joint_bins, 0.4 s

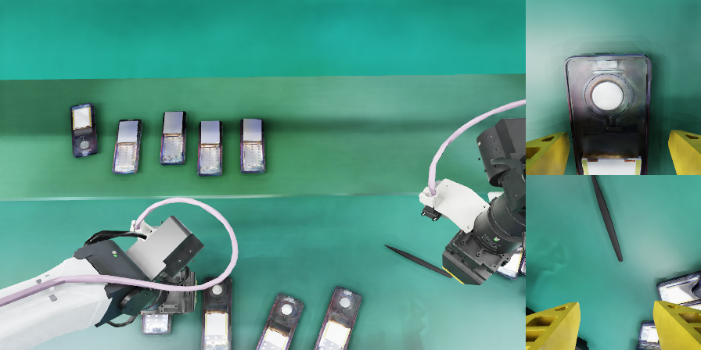R joints 2 76 58 -72 0 -43, 206 -303 121, 0 -1 -100, 71 -71 0, 50. L joints -44 83 37 -37 -7 -44, 179 164 15, 17 1 -98, 0 -100 -1, 65. Camera 13 0 763, 45 -1 -89, -2 -100 0

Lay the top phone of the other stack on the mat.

128 128 128 128 128 128 134 129 111 149 89 128 129 178
